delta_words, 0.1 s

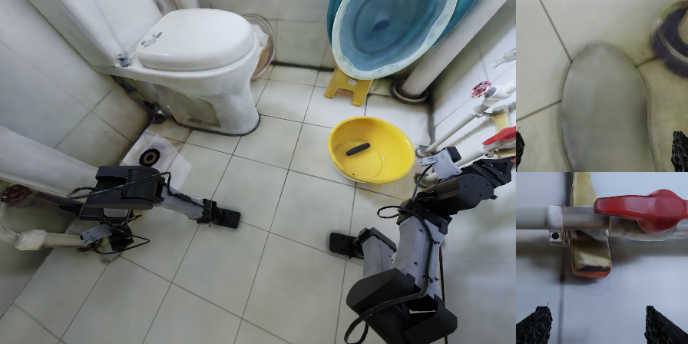R 565 452 197, 91 -6 42, -6 -100 -1, 60. L -657 676 45, -57 68 -47, -67 -5 74, 93. Camera 734, -9 90 43, 99 10 0

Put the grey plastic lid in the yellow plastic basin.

R tipaway 0 L left 12 down 10 near 4 ccw 1 tipright 1 open 1
